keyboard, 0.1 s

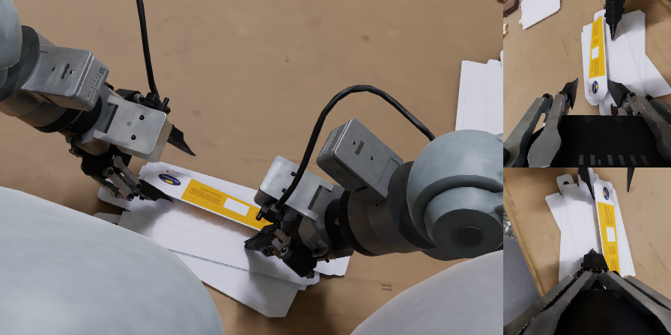R 154 827 394, -43 88 22, 43 -1 90, 0. L 73 815 464, 67 74 4, -30 32 -90, 53. Camera 844, 16 85 50, 98 -18 0

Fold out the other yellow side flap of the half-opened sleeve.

R> d1 L> d1 r2 w3 x1
